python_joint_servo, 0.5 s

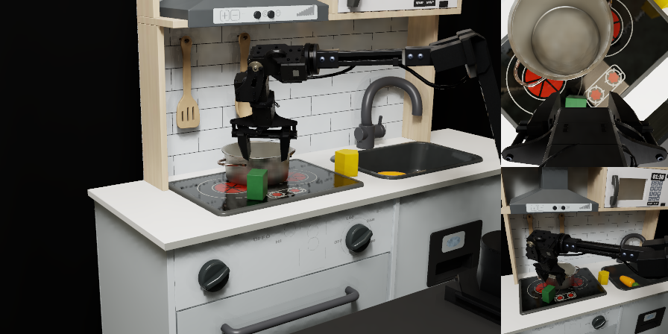R joints 42 18 -15 -24 86 88, 322 206 78, 29 -29 -91, -70 -71 1, 51. Camera -551 849 355, 79 -55 -27, -58 -82 0
arm.servo_j([0.739, 0.317, -0.261, -0.422, 1.501, 1.542])
arm.gripper.move(0.051)

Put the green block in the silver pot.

arm.servo_j([0.776, 0.377, -0.336, -0.430, 1.552, 1.624])
arm.gripper.move(0.050)
